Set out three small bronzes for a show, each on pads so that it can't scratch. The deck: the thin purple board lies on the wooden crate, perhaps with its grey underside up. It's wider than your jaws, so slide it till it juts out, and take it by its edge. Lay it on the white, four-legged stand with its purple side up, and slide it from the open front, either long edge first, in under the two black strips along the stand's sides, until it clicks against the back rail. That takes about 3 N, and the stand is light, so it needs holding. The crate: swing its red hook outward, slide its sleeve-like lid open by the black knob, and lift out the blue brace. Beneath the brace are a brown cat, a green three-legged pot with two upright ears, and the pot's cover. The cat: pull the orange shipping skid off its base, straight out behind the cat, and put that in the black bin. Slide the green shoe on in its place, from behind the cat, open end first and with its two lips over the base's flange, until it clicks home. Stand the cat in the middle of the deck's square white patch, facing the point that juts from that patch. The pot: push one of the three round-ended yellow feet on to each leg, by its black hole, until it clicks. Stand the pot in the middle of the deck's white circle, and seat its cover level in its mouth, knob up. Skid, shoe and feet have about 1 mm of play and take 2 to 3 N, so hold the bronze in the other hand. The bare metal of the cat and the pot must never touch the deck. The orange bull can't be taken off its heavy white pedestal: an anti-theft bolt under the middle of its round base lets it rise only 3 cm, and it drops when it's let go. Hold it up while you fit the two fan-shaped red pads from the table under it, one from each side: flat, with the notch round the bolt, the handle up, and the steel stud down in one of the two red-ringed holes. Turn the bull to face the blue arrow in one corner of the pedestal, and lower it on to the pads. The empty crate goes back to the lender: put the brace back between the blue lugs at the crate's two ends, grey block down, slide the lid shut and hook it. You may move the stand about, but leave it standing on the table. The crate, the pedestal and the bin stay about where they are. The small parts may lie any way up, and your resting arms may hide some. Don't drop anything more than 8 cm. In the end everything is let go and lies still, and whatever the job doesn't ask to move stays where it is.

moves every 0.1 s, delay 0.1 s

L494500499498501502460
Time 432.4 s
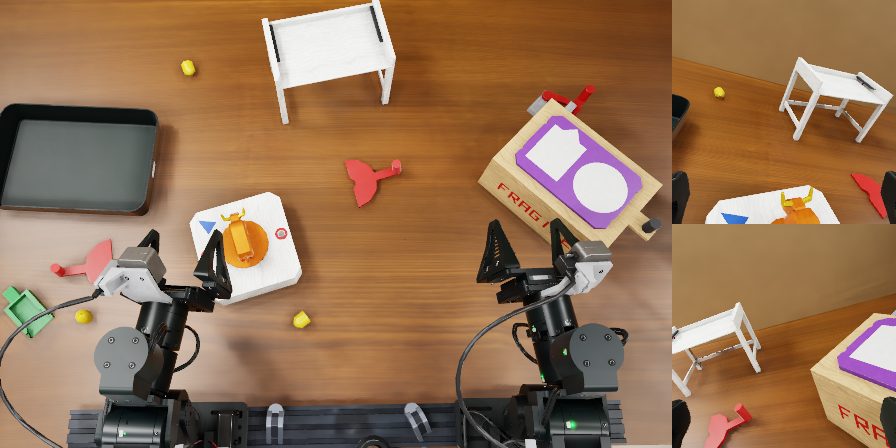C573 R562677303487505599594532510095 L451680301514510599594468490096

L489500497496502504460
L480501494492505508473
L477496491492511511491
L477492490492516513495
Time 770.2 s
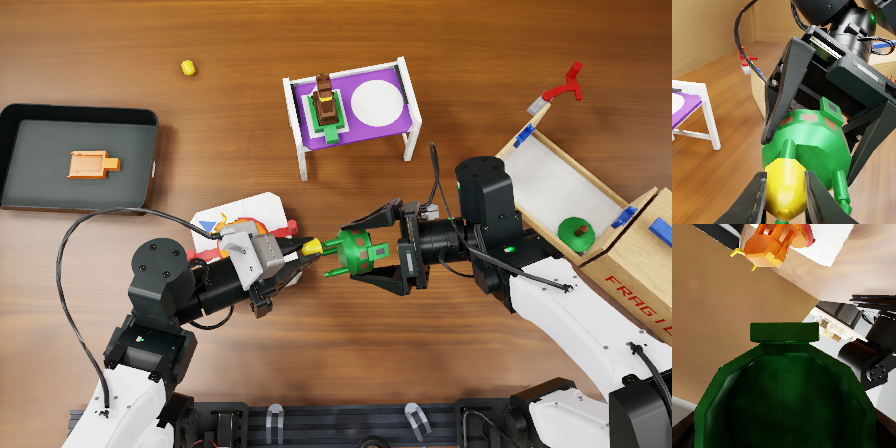C573 R504681294404528495519550416064 L495673293590515541542500409020

R494491484498491505490 L507500492499506499500
R495492486498492504490 L507500493499506499500
R496494488498493503490 L506499493499505500500
R496494489499494504490 L505499494499505500500
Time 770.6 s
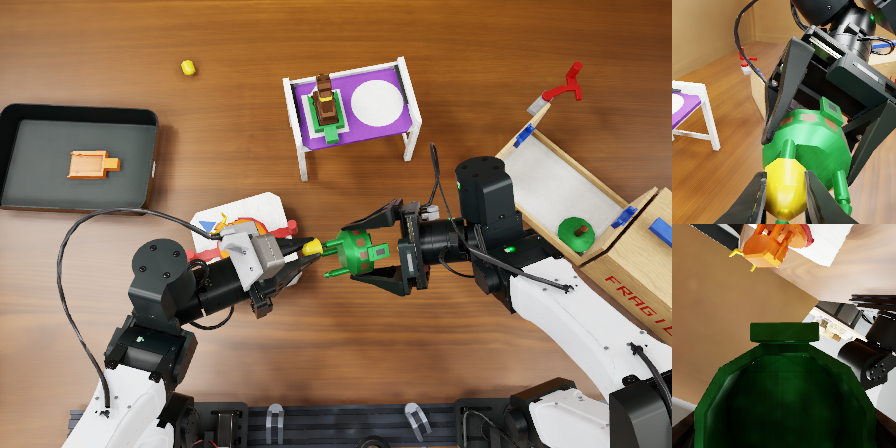C573 R504681293404528495519549415064 L495673293590515541541500409020

R495492490500494504490 L505497495500505499500
R495492490500494504490 L505498495500505499500
R495492490500494504490 L505497495500505499500
R495492490500494504490 L505497495500505499500
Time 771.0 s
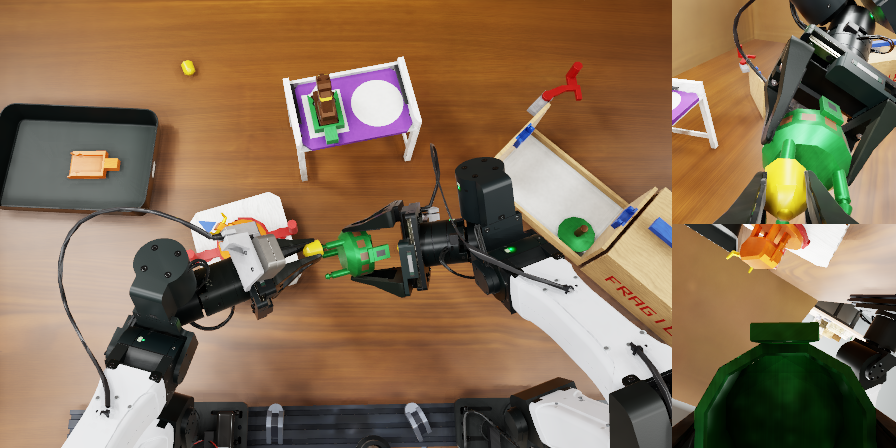C573 R505681293404529495519549415064 L495674293590516540541499409020

R495492490500494504490 L505497495500505499500
R495492490500494504490 L505496495500505499500
R495492490500494504490 L505496495500505499500
R495492490500494504490 L505496495500505499500
R496493491499494504490 L503494493501506499500
R496494492499495503490 L501493492501506499500
R496494492499495503490 L497493491501506499500
R496494492500495503490 L495493491501506499500
R497495495500496502490 L495492492503505499500
R498496497500497502490 L493492494503504500500
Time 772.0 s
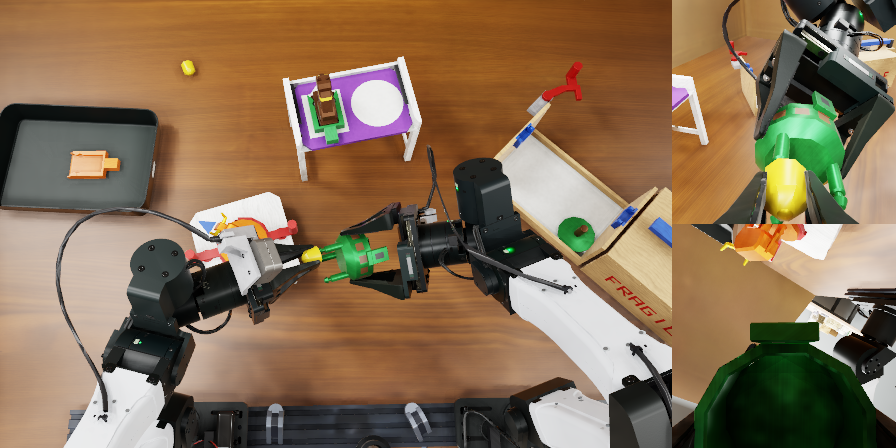C573 R504681292404527492521549415064 L494674290591516537538497408020

R499497498 L492494495502503500500
R499497500 L492493496503503500500
R499498501 L494491497504503499500
R499499502 L497492499504503499500
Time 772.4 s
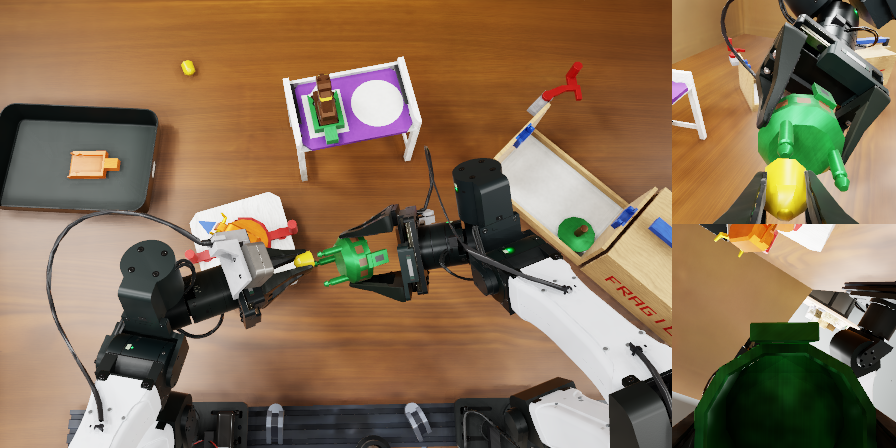C573 R504680291404526490522549415064 L492674289592517537538496407020

R499499502 L499493500503502500500
R499499502 L500493500
R499499502 L499493501
R500499502 L499493501
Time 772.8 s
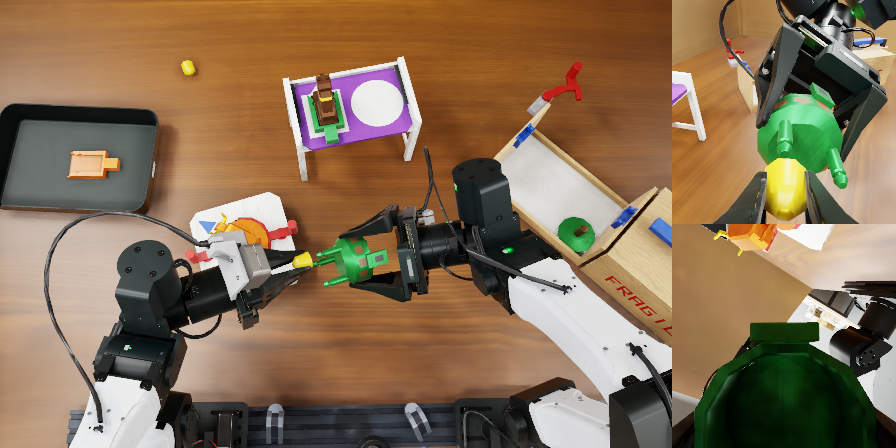C573 R504680291404526490522549416064 L492674289592516536537496407020

L499493501503501500500
L499493501
L500492501
L500492501
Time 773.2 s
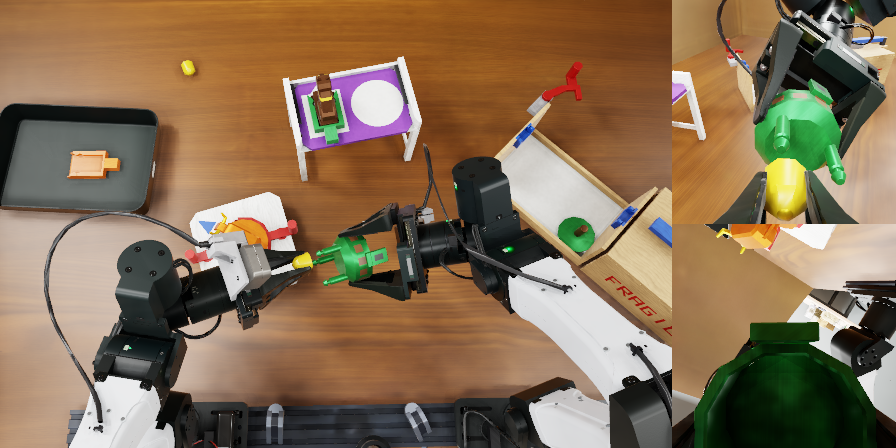C573 R503679291404525490522550416064 L492674289592516536537496407020

L500494501
L499497501
L500498500
L500499500
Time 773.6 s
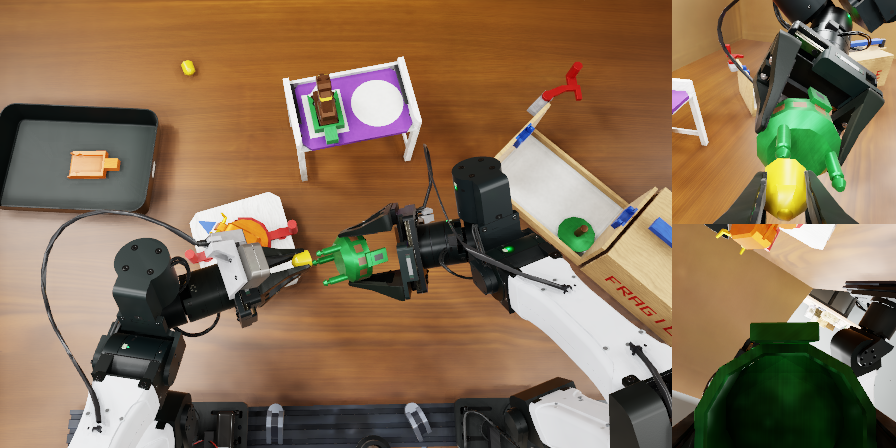C573 R503679291404526490522549416064 L491673289592515536536498407020

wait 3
L503500501
L506500503500500501500
L507501504499500501500
L507500506
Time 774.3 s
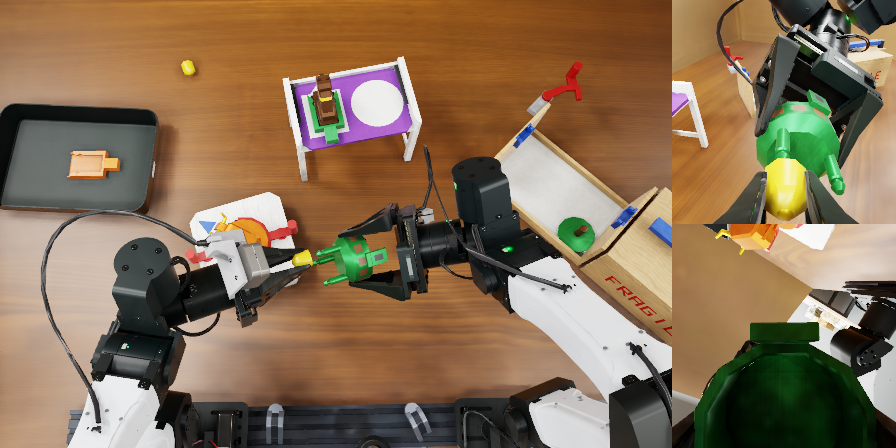C573 R503679291404526490522549416064 L492672289592515535535499406020

L506503507498499502500
L506503507496498501500
L506503506497498501500
L506504505498498501500
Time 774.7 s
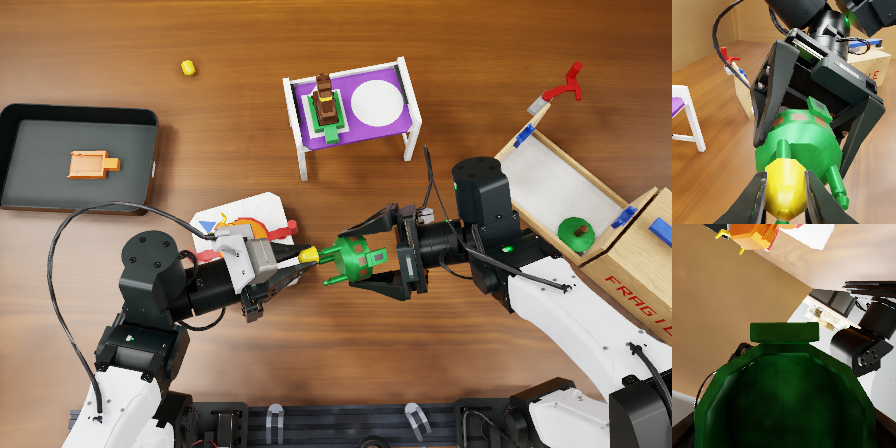C573 R504679291404526490522549416064 L494672290593516534534499406020

L503503504
L501503502
L501503501
L501503501
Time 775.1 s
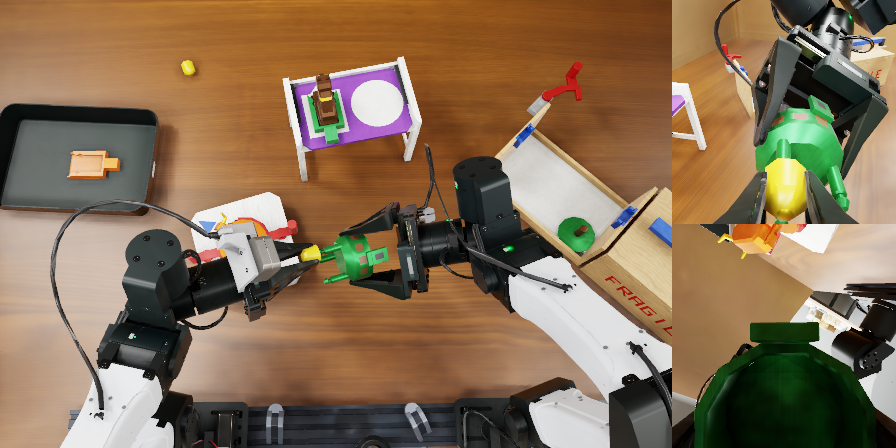C573 R504680291404526491522549416064 L494672291592517534535499406020

L501503501
L501504501
L501504502
L501504502
L501503501
L501503501
L501503501
L500502500
R499499498 L500502500
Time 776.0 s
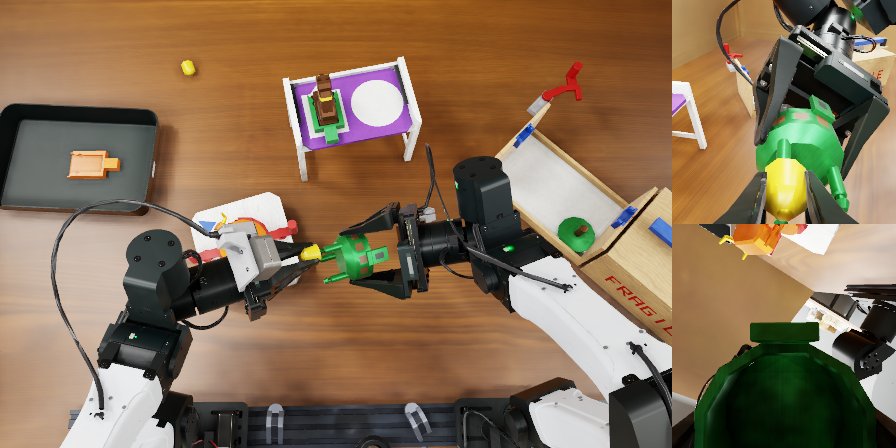C573 R504680292404526491521549416064 L494672291592517535536498407020

R500499499 L499502501
R501499500500500501490 L498502501
R501499501 L498501501
R502499502500501501490 L497501501
R502499502 L497501501
R502500502 L497501501
R502499502 L498501500
R502500502
R502500502
R502500502
R502503502
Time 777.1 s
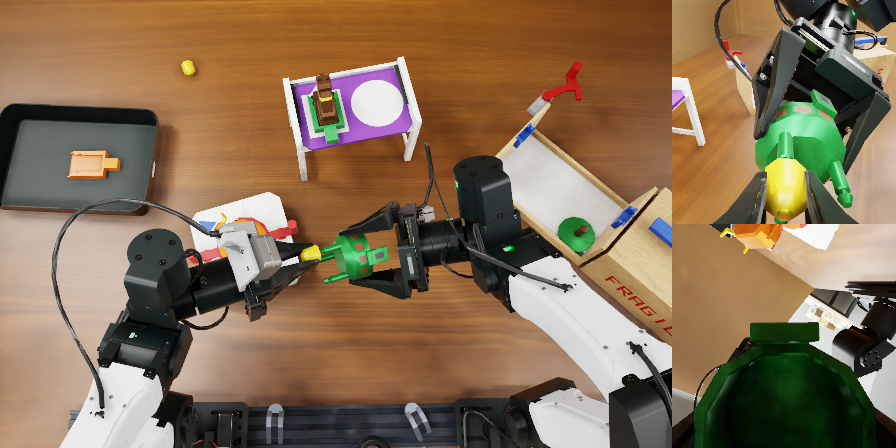C573 R504679291404525490522550416064 L494673291592518535536497407020

R502503502
R502503501
R502503501
R502503501
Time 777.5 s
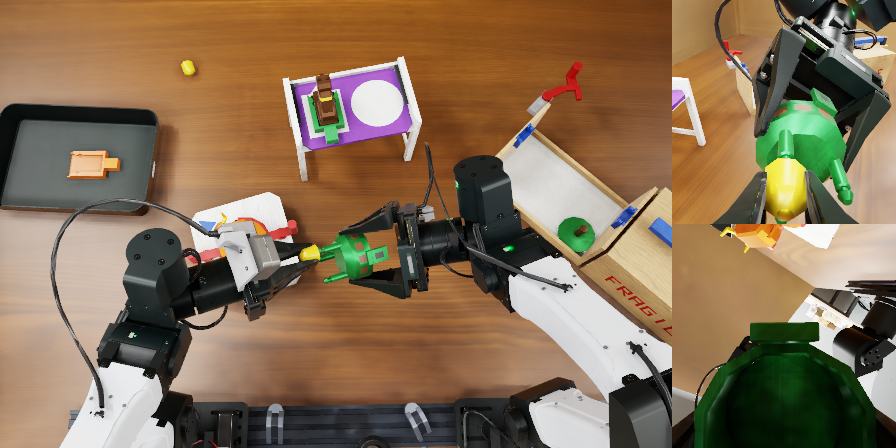C573 R504679292404525490521550416064 L494673291592518535536497407020

R501503501
R501503501
R501503500
R501503500
R501503500
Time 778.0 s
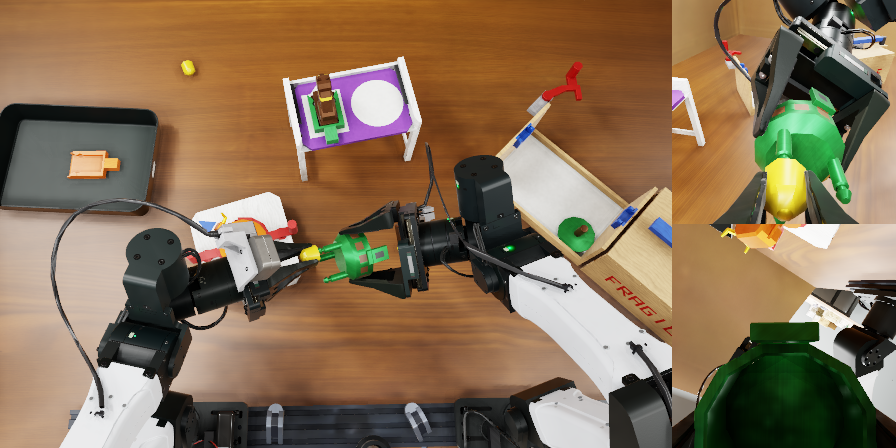C573 R504679292404525490521550416064 L494673291592518534535497406020

R501503500
R501502500
hold
hold
hold
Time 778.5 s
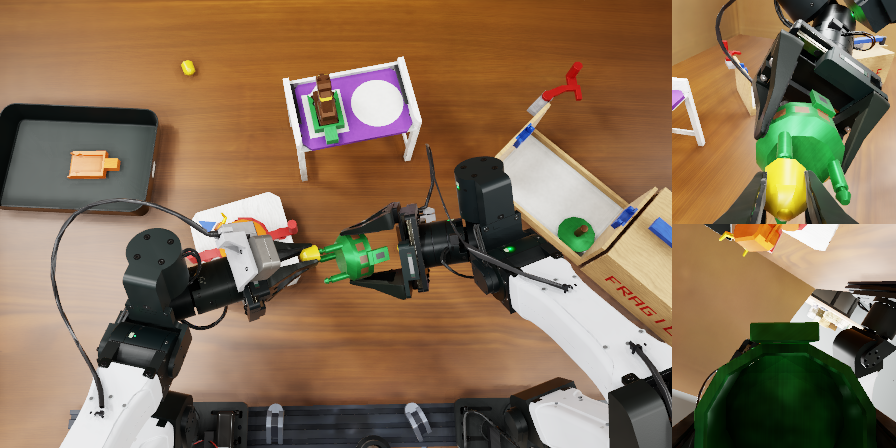C573 R504680292404525491521549415064 L494673291592518534535497406020

hold
hold
R498500498
R496500495500498500490
R496499496
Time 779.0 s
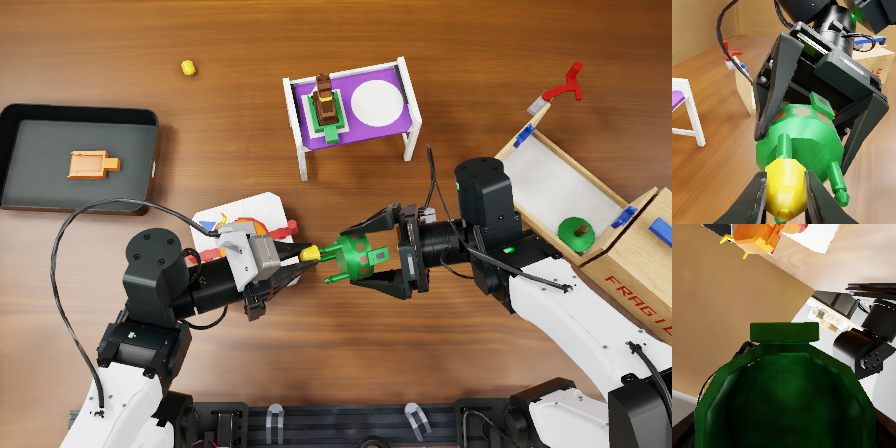C573 R504680292404525491521549415064 L494673291592518534535497406020

R496498495
R495498495500497500490
R495498495
R495498495
R496497496
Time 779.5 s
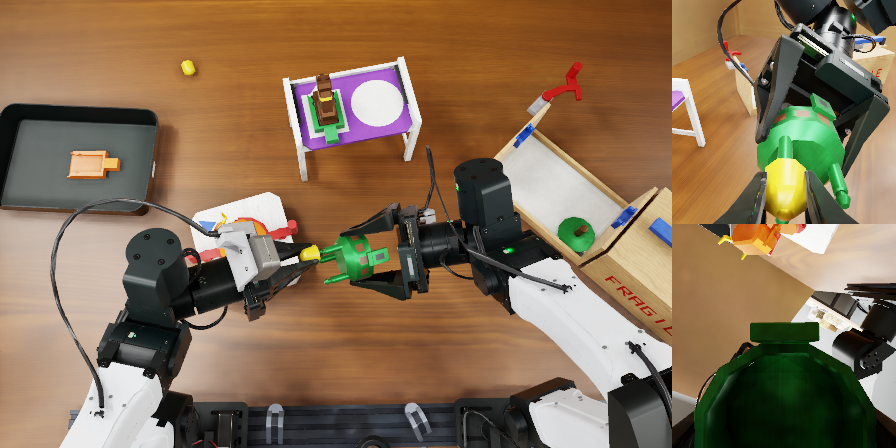C573 R504680291404526491521549415064 L494673291592518534535497406020

R496497496
R496497496
R496497497
R496497498
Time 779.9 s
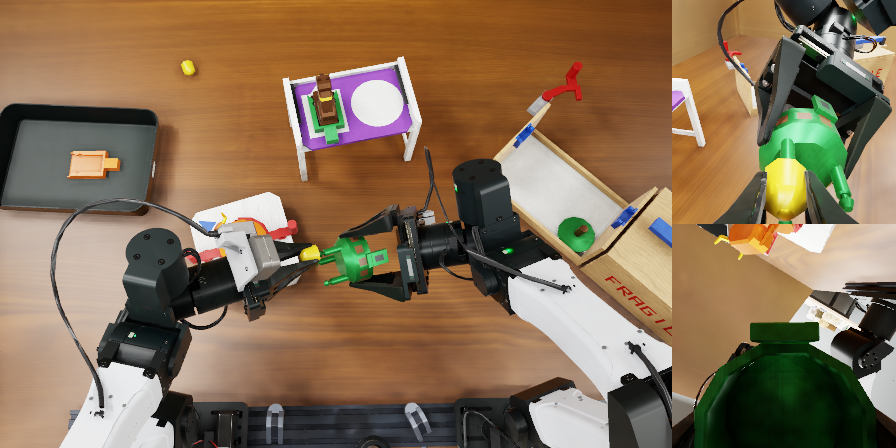C573 R504680291404526490521548415064 L494673291592518534535497406020

R497496498
R497496498
R497496499
R497496499
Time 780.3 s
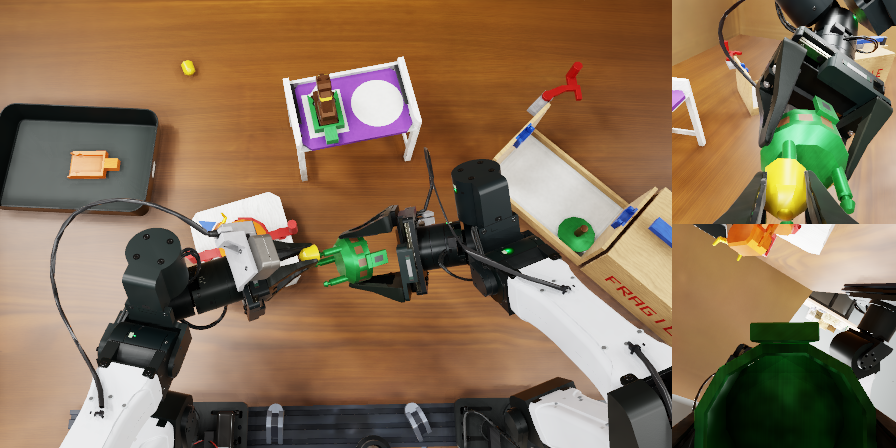C573 R504681291404527490522548415064 L494673291592518534536497407020

R497496498
R498496498
R498496498
R498496498 L501502499
R498496498 L501504498
R498496498 L501506497499500500500
R498496498 L501508497498500500500
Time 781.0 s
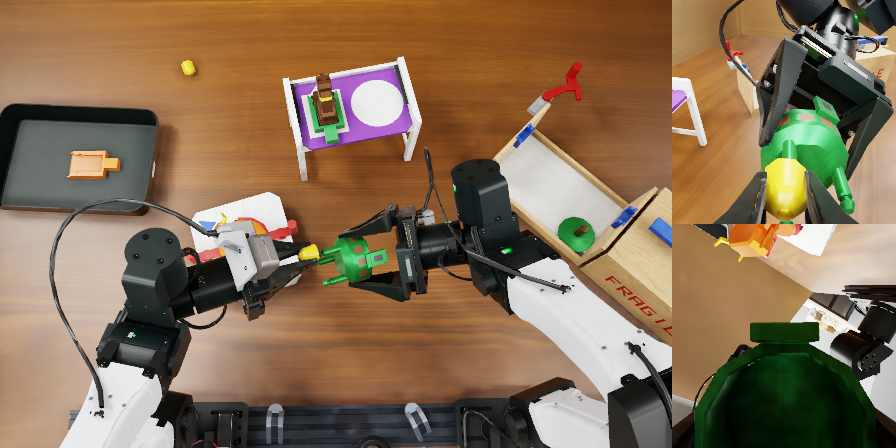C573 R504681291404527491522549415064 L494673291592518535536497407020

R498497498 L500509497
R498497498 L500509497
R498497498 L500509497
R498497497 L500509497
R498497497 L500509497
R498497498 L501509497
R498497498 L501509496
R498497497 L500509497
R498497497 L500510496497500500500
R498497497 L500512496495500501500
R498497497 L500513495495500501500
R498497497 L500514495494500501500
R499496497 L500515494493500501500
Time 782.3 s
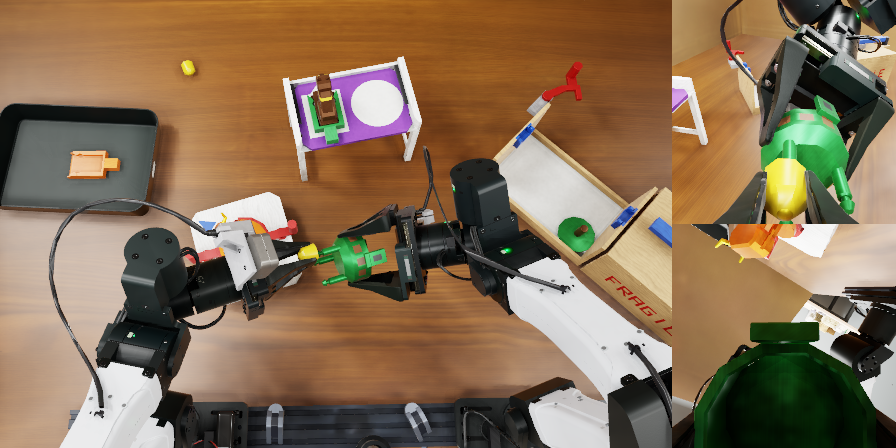C573 R503681291404527491522549415064 L493673291592518535536497407020

R499496497 L500516494493500501500
R499495497 L500514494494500501500
R499495498 L500513495495500501500
R501498499 L500512496495500501500
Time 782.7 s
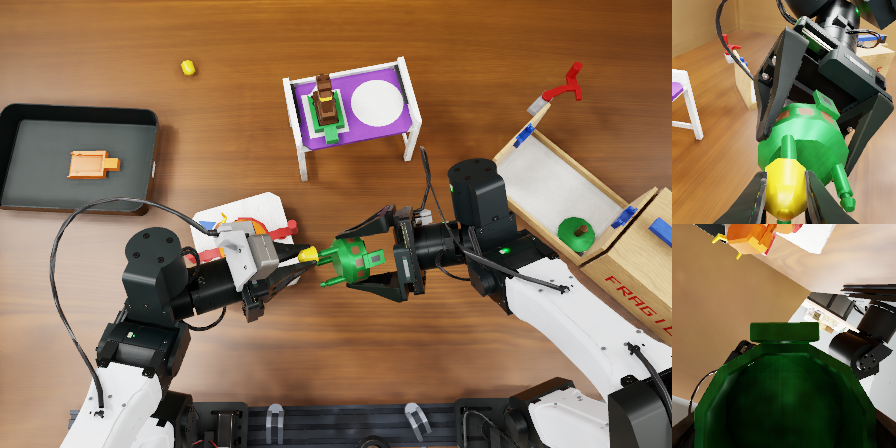C573 R503680290404527490523549416064 L493674290592519534536494407020

R501498500 L499513498495499501500
L499512498496499501500
L499511498497499501500
L499511498497499501500
L499510498497499501500
